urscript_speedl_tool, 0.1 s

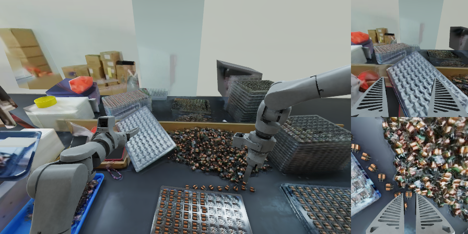R 328 555 423, 1 100 0, 64 -1 77, 29. L -243 397 566, 0 34 94, 100 0 0, 119. Base. Camera 600, 0 50 87, 100 -1 0

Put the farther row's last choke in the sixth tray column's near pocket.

speedl(in_tool([-0.002, -0.007, 0.023, 0.00, 0.00, 0.00]), a=5) # right
rq_move(191) # right
speedl(in_tool([0.000, 0.000, 0.000, 0.00, 0.00, 0.00]), a=5) # left
rq_move(3) # left
set_base([0.000, 0.000, 0.00])
